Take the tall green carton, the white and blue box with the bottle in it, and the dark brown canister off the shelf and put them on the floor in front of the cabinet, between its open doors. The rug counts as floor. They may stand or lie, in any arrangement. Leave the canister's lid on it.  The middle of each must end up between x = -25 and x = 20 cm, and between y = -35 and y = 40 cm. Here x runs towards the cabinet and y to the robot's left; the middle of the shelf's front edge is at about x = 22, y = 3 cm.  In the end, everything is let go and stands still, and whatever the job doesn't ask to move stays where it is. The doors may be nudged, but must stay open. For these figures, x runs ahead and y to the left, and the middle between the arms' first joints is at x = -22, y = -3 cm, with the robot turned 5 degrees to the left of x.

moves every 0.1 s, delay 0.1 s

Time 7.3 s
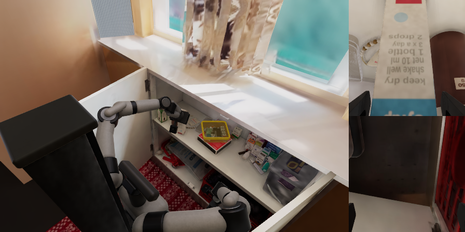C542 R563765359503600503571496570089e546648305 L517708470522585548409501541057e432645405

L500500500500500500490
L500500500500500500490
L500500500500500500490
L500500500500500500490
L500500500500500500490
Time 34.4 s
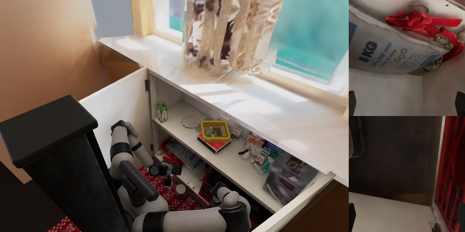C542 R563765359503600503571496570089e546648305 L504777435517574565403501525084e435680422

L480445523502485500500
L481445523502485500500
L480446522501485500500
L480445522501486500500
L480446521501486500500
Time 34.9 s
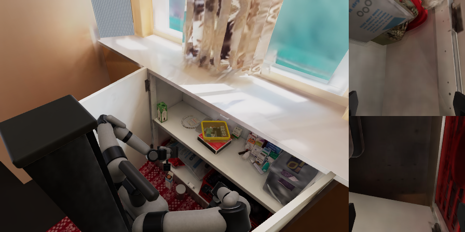C542 R563765359503600503571496570089e546648305 L494750446500572569400500500082e421664414

L480447520501485500500
L481447520500485500500
L490450525500483500495e499482488
L498453531501481500495e514484498
L512464530502484499500
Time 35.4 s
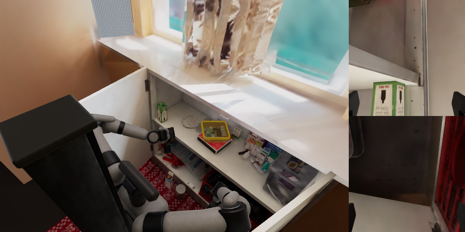C542 R563765359503600503571496570089e546648305 L486724459480572566404499472078e414655406

L520478524501487499500
L517490520499488500500
L511499512498492501500
L510501509499493501500e525494502
L510501509499493500500e526492500
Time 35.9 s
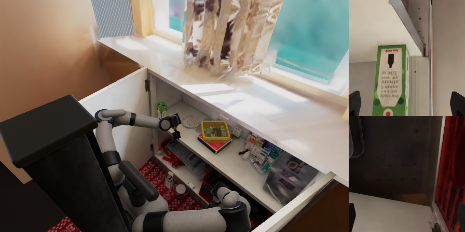C542 R563765359503600503571496570089e546648305 L493714470467571563412500453077e426653411

L514494510501495499500
L514493508501497498500
L509498506500496499500
L504502504499496500500e516494496
L503504503499496500500e516492494
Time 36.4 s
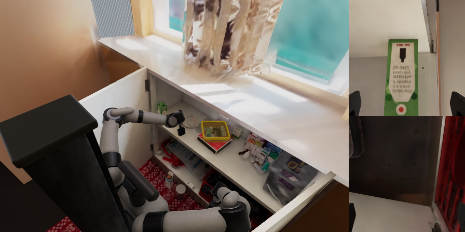C542 R563765359503600503571496570089e546648305 L498712475463570560415500447077e435652412

L507497503
L509494504501498498500
L506498504
L503501502499497500500e512494495
L501503500e510494494
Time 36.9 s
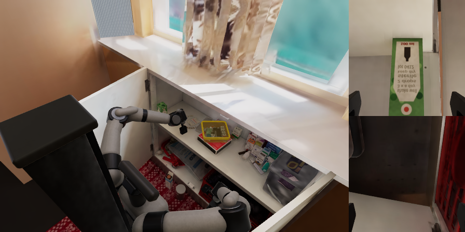C542 R563765359503600503571496570089e546648305 L500712477460571559417500444077e441650411

L503498499
L503496499
L502498500
hold
hold
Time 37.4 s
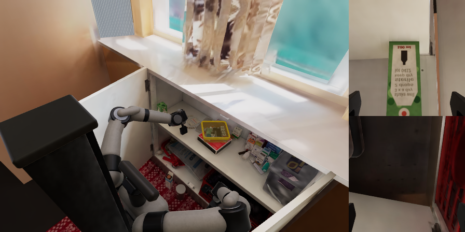C542 R563765359503600503571496570089e546648305 L500712477459571557418499442077e443649410

L494500511
L486499522
L480500530
L476502532500500500500
L483503521e498499499
L486503517e501499498
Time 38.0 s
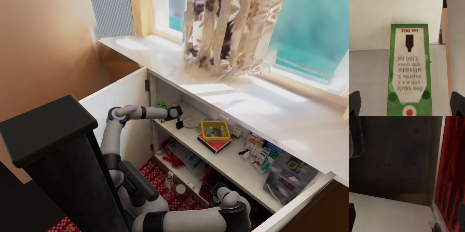C542 R563765359503600503571496570089e546648305 L493711488460571559418500443077e440650411

L489501516
L491500516
L490502513
L492504507
L493503507
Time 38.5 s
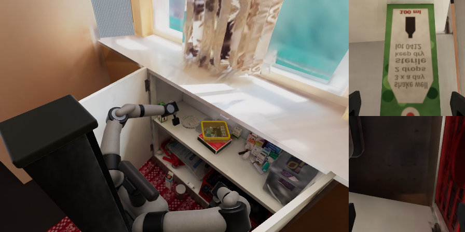C542 R563765359503600503571496570089e546648305 L488711495460571558417500444077e440650411

L495502508
L493502508
L494502506
L495502506
L495502506
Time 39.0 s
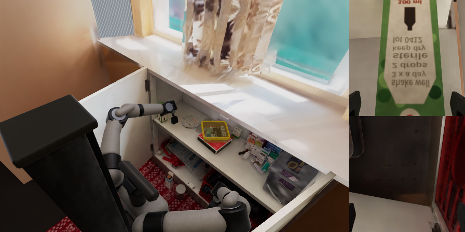C542 R563765359503600503571496570089e546648305 L486711498460571558417500444077e440651411

L494503506
L495503505
L497502503
L498502501
L498502501
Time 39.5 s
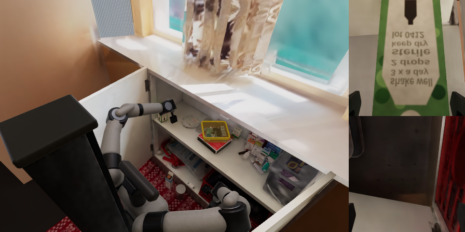C542 R563765359503600503571496570089e546648305 L485712500460571558417500444077e440651412

L498502501
L498502501
L499502501
L499502501
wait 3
L500500500500500500495
L500500500500500500495
L500500500500500500490
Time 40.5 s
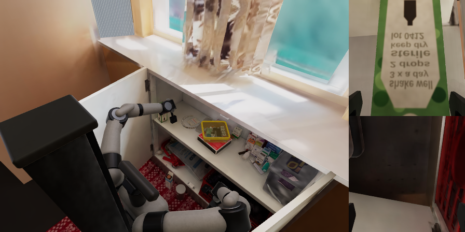C542 R563765359503600503571496570089e546648305 L485712501460571558417500443073e439651412

L500500500500500500490
L500500500500500500490
L500500500500500500490
L500500500500500500490
L500500500500500500490
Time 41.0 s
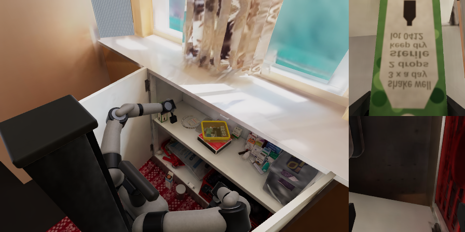C542 R563765359503600503571496570089e546648305 L485712501460571558417500444053e439651412

L500500500500500500490
L500500500500500500495
L500500500500500500495
L500500500500500500495
L500500500500500500505
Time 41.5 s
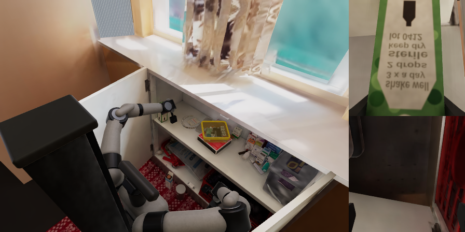C542 R563765359503600503571496570089e546648305 L485712500460571558417500444049e439651411

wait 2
L501490494
L502480488500501500500
L504481476500506500500
L506486467501510499500
L504494468500510499500
L503495469500510499500
L505493468501511499500
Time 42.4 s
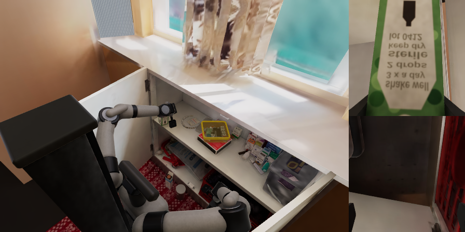C542 R563765359503600503571496570089e546648305 L487708487468571563410499456049e431646405

L507492466501512498500
L507493466501512499500
L505493466501512499500
L506494467501512499500
L506494467501512499500
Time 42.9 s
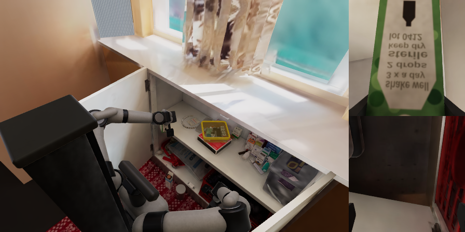C542 R563765359503600503571496570089e546648305 L490707470483571568403499476049e420643398

L506494466501512499500
L507495466501512499500
L508498467502512499500
L509502467501512499500
L509505468501511499500
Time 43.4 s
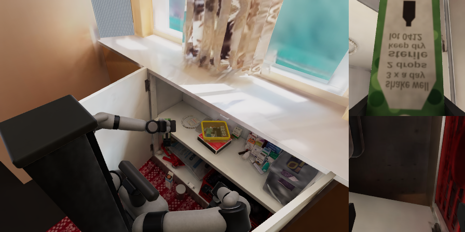C542 R563765359503600503571496570089e546648305 L494707453498571570400500497049e412643391

L511511473501509499500
L514517475501509499500
L514520478501508499500
L515524480500507500500
L515528484500505500500
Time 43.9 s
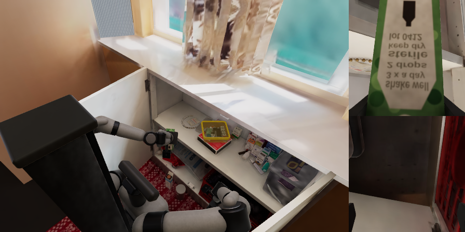C542 R563765359503600503571496570089e546648305 L500715440510571570401501514049e412644391

L515529485500505500500
L515531483500505500500
L516530484500505500500
L515530483500505501500
L515530483500505500500e528510522
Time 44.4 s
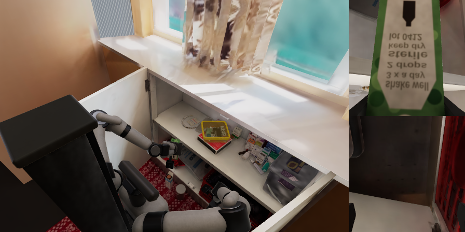C542 R563765359503600503571496570089e546648305 L507730433516570569402500521049e425644399

L515531483500506500500e529514523
L512532483499505501500
L513530484499504501500
L514530486500504500500
L513530486500505500500
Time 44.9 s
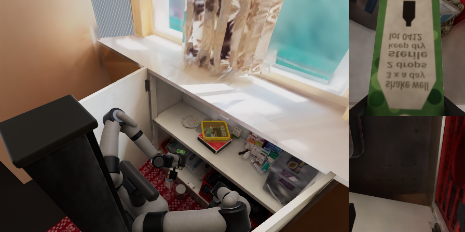C542 R563765359503600503571496570089e546648305 L515744425523571567405501531049e440650409

L513531484500505500500
L515530485500505500500
L515530484500505500500e528528513
L514529484500504500500e525531512
L511532485500503501500
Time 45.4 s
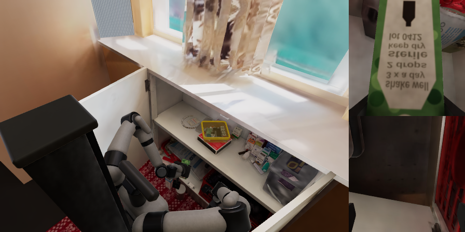C542 R563765359503600503571496570089e546648305 L522760418529570565408501540049e456661415

L513529485500504500500
L514529484500505500500
L513530484500505500500
L513530485500504500500e516533503
L513530485499504500500e513535503
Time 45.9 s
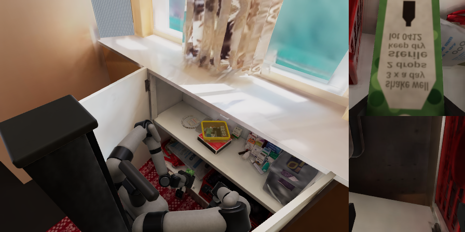C542 R563765359503600503571496570089e546648305 L530775411535570562412501548049e468676417

L510533486499503501500
L511531486500504500500
L511532485500504500500
L508534488499503500500e505537498
L507533489499502500500e500538498
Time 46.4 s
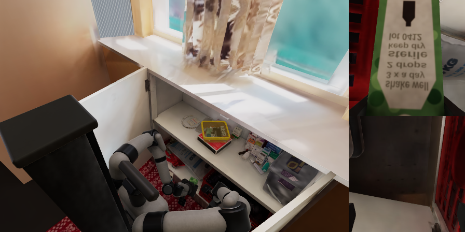C542 R563765359503600503571496570089e546648305 L536790405538570560416500554049e475692416

L504535491499502501500
L502537495
L505534492500502500500
L504534490
L503536493e493537492
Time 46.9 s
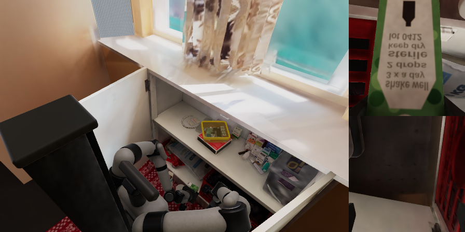C542 R563765359503600503571496570089e546648305 L538810403539570559417500556049e475711413

L501536495e490537492
L498537496
L496538498
L499533496
L504518492
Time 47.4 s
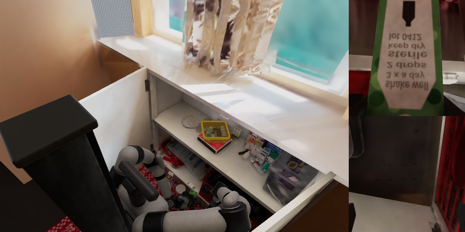C542 R563765359503600503571496570089e546648305 L537827403539570559417499556049e473725408

L504514494
L504515498e496515492
L502515499e495515491
L498515496
L499512498
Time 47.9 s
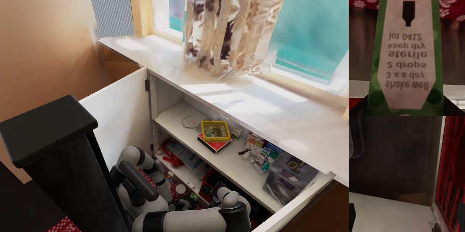C542 R563765359503600503571496570089e546648305 L538835402540571559417500556049e472732403

L502507498
L505503496
L504504498
L502505498
L503505498
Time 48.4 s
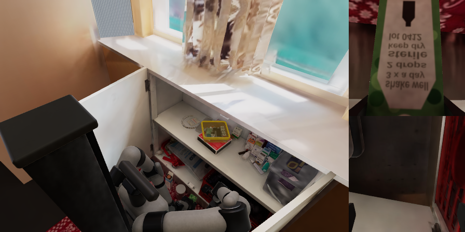C542 R563765359503600503571496570089e546648305 L537839402539571559417499556049e472735401

L504505498
L503503498
L502501497
L501501496
L501501496
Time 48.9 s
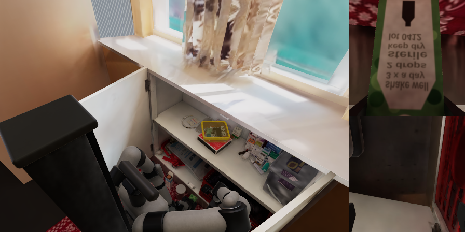C542 R563765359503600503571496570089e546648305 L538841403539570559417500556050e472737399

L501501496
L501501495
L501501496
L501501496
L501501496
L501501496499501499528
L501501496499501499528
L500500497499500500518
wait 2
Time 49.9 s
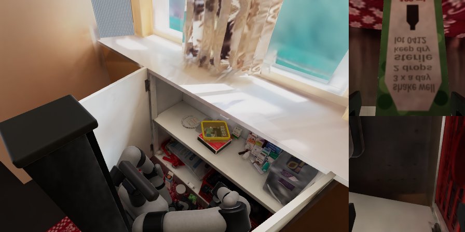C542 R563765359503600503571496570089e546648305 L538841402540571558417500556076e472737399

hold
hold
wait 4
L499487499
L497474498
L496461501
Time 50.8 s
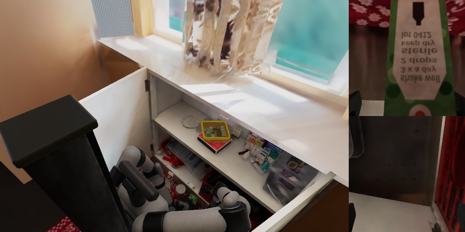C542 R563765359503600503571496570089e546648305 L539836398541572556418502558076e472733402

L493455505
L494454505
L495456504
L495464504
L496470504e491483513
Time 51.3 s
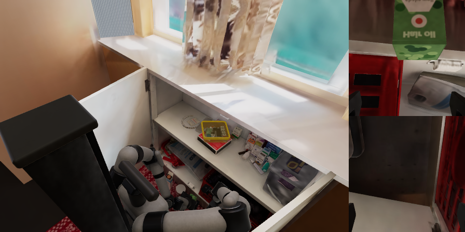C542 R563765359503600503571496570089e546648305 L537816397541571557418502558076e472720411

L497484504e491493508
L496496504
L497501504
L498501503
L498501503
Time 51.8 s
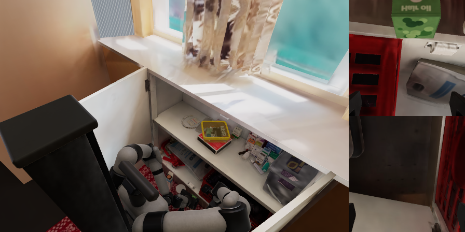C542 R563765359503600503571496570089e546648305 L536810397541571557418502557076e470716414

L498501502
L498501502
L499501502
L499500502
L499500502
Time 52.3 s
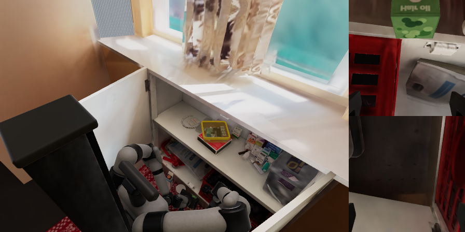C542 R563765359503600503571496570089e546648305 L536810397541571557418502557076e469716414

hold
hold
hold
hold
hold
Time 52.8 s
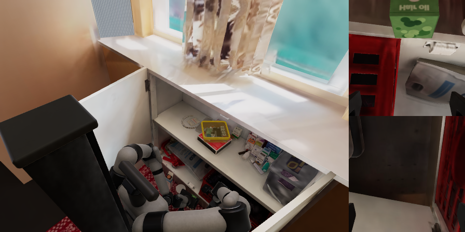C542 R563765359503600503571496570089e546648305 L536810398541571557418502557076e469716414

done
